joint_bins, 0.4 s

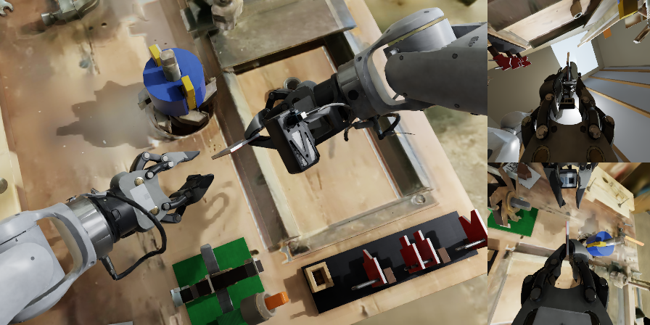R joints 47 -66 -68 -95 -28 -23 -37, 446 -40 198, 6 84 -55, 90 19 39, 5. L joints -28 -35 43 -114 -147 6 -14, 425 46 212, 34 -86 -37, 90 18 39, 22. Camera 223 42 798, 30 -9 -95, -29 -96 0

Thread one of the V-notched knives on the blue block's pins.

128 127 129 127 131 130 131 0 128 128 128 128 128 128 128 46
